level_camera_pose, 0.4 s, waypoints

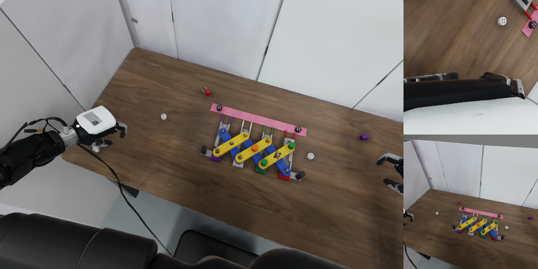R 536 670 207, -25 94 25, -26 -31 91, 39, tips -48 129 170, -44 183 167, -39 122 101, -55 121 97, -76 122 92. L -282 705 331, 12 99 -3, 81 -8 58, 28, tips 29 132 176, 27 177 174, 27 120 107, 46 120 106, 67 124 106. Camera 807, 0 90 44, 100 0 0
R634668302475594525474469591039t500500500i500500500m500500500r500500500l500500500 L429676333512599497581492558028t500500500i500500500m500500500r500500500l500500500

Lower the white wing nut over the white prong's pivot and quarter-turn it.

R634668302475594525474469591045i500499500 L408685331503600503576496565024
